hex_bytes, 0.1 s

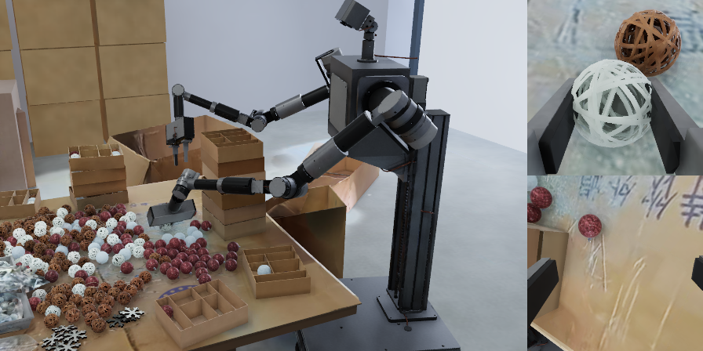R -331 696 2081, 6 87 -48, -62 41 67, 70. L -355 852 1810, -31 69 65, 90 -1 43, 31. Camera 881, 0 34 94, 100 0 0

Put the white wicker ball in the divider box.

80080080080080080026582480D6F37F77FC7F8AB6
